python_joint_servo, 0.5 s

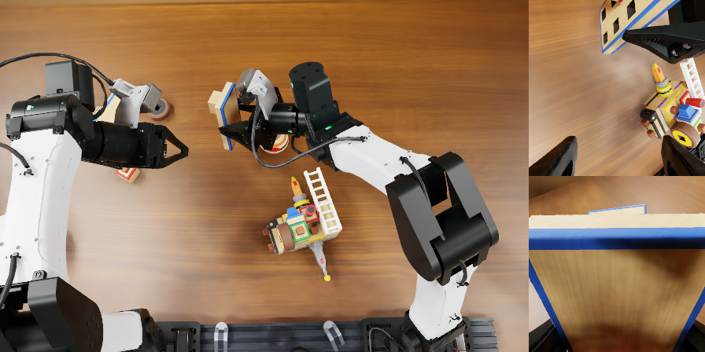R joints 26 116 69 15 -43 -11, 401 87 128, 23 89 -39, 91 -33 -23, 64. L joints 9 90 77 -69 38 15, 308 184 199, 18 -61 -77, -24 -79 57, 53. Camera 33 30 903, 31 0 -95, -2 -100 0
right.servo_j([0.459, 2.032, 1.203, 0.261, -0.756, -0.185])
right.gripper.move(0.064)
left.servo_j([0.150, 1.574, 1.345, -1.212, 0.668, 0.258])
left.gripper.move(0.053)

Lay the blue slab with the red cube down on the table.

right.servo_j([0.635, 2.122, 1.543, -0.312, -0.428, -0.190])
right.gripper.move(0.053)
left.servo_j([0.258, 1.270, 1.143, -1.106, 0.303, 0.137])
left.gripper.move(0.054)
